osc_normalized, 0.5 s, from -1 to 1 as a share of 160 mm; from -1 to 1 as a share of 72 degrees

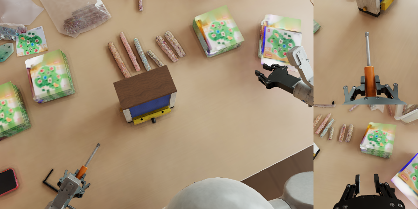R 388 -388 195, 77 30 -56, 37 -93 0, 29. L 272 288 75, 59 -48 -65, -73 -66 -17, 20. Camera 130 64 1126, 27 -9 -96, -32 -95 0

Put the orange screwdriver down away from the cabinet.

[0.000, 0.000, 0.000, 0.000, 0.000, 0.000, 0.18, -0.001, -0.004, -0.158, -0.040, 0.097, 0.035, 1.00]
